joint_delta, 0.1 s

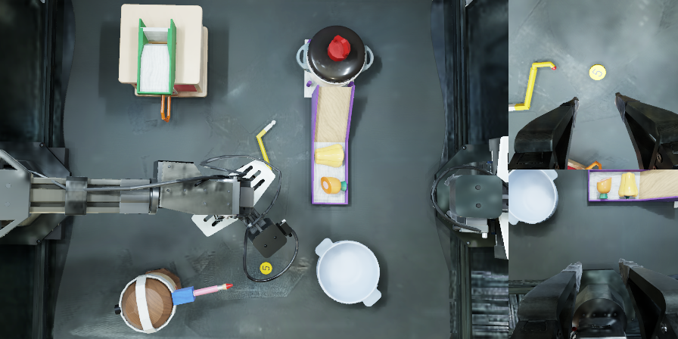R joints 0 -50 37 0 82 1, -5 -296 253, -1 34 -94, 100 0 -1, 36. L joints 0 22 3 0 66 47, 3 36 76, 1 0 -100, -67 74 -1, 38. Camera -3 1 854, 6 -1 -100, 0 -100 1

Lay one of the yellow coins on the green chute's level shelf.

R500500500500500500499 L496517527494456501501
